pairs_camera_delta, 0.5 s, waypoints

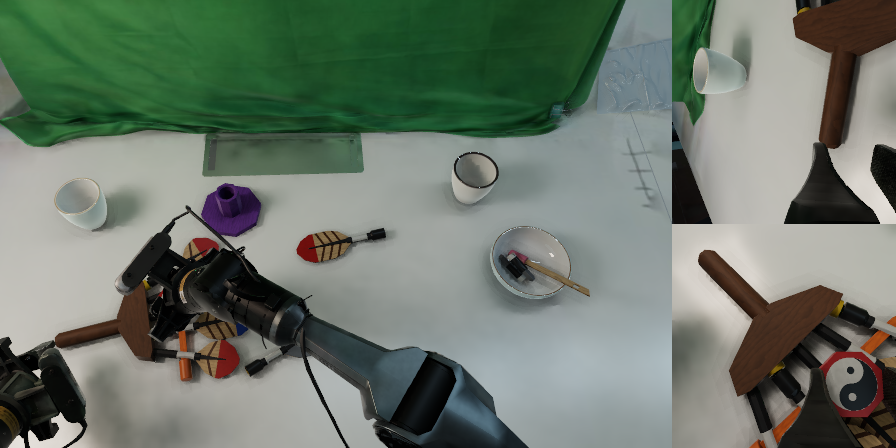R -239 107 816, -51 18 84, 47 -76 45, 41. L -393 189 766, -1 -32 95, 28 91 31, 34. Camera 824, 2 -51 -86

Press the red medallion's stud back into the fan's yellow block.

R: position x=+0 y=+8 z=+12 rotation rx=-0.1 ry=+0.4 rz=-0.5 grip=-41 | L: position x=+0 y=+0 z=+0 rotation rx=-0.1 ry=+0.0 rz=+0.0 grip=+1
